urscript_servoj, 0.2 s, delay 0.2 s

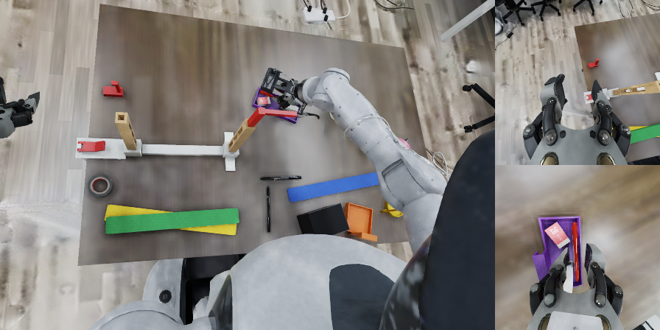R joints -23 -66 19 -51 -55 -32 38, 602 -148 38, 38 29 -88, 89 -38 26, 29. L joints -33 20 35 -108 12 -10 -24, 434 490 270, 82 -16 -56, -19 -98 0, 47. Camera 141 208 875, 24 -26 -94, -6 -96 26
servoj([-0.3979, -1.1576, 0.3251, -0.8844, -0.9652, -0.5660, 0.6613]) # right
rq_move(193) # right
servoj([-0.5674, 0.3537, 0.6092, -1.8873, 0.2089, -0.1768, -0.4129]) # left
rq_move(156) # left

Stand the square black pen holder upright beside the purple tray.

servoj([-0.4013, -1.0573, 0.3538, -1.0587, -0.9004, -0.5520, 0.7627]) # right
rq_move(192) # right
